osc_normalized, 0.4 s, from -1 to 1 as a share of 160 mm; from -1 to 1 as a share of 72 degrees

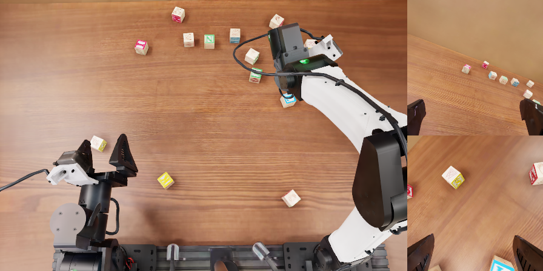R 453 -221 105, 51 -44 -74, -78 -59 -20, 74. L 243 244 182, 100 -4 -8, -1 -93 38, 95. Camera 64 30 787, 30 1 -95, -1 -100 -1

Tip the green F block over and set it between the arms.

[0.253, -0.159, -0.077, -0.111, -0.127, 0.298, -0.57, 0.000, 0.000, 0.000, 0.000, 0.000, 0.000, -1.00]
